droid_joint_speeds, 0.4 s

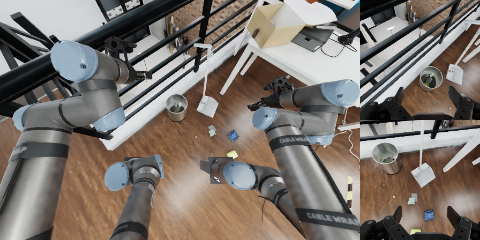R joints -100 -65 -133 -50 99 -36, 365 -435 780, 38 9 -92, 45 -89 10, 88. L joints -78 -61 -124 -51 79 10, 441 181 907, 58 -8 -81, -6 -100 6, 88. Camera 78 -7 1322, 33 0 -94, -1 -100 0

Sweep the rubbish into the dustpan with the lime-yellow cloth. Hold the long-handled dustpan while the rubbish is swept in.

[-0.08, -0.11, -0.07, 0.12, 0.04, -0.22, 0.00, -0.14, -0.10, -0.02, 0.16, 0.07, -0.13, 0.00]
